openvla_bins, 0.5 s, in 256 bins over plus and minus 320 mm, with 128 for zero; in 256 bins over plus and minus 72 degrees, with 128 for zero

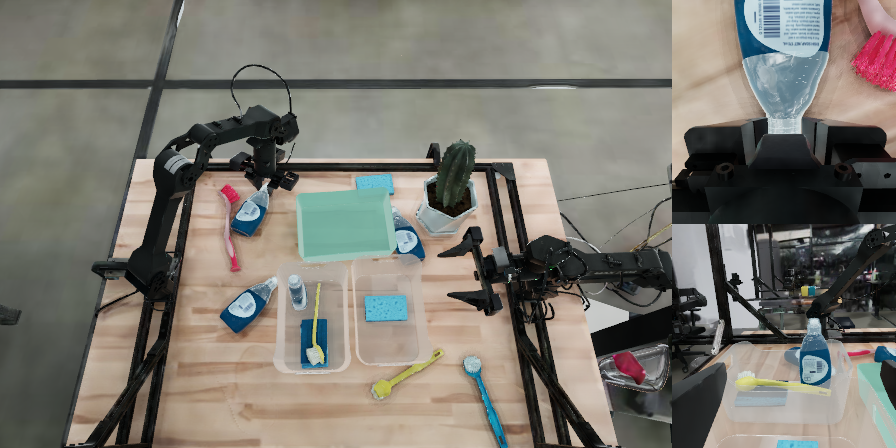R 231 106 869, -99 9 -8, -11 -88 46, 80. L -199 -92 1181, -10 64 76, -91 -37 18, 26. Camera 1043, 0 -42 -91

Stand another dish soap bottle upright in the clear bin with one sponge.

128 128 128 128 128 128 255 128 128 128 129 128 129 0
